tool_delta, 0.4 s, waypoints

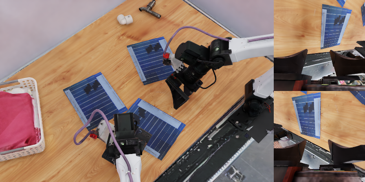R 155 1086 649, -52 84 -13, 49 42 76, 87. L -4 1092 455, -2 89 45, 52 -37 77, 88. Camera 1186, 0 85 53, 100 0 0

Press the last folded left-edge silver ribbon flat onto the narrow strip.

R500497493503500498501 L503509491495501502499
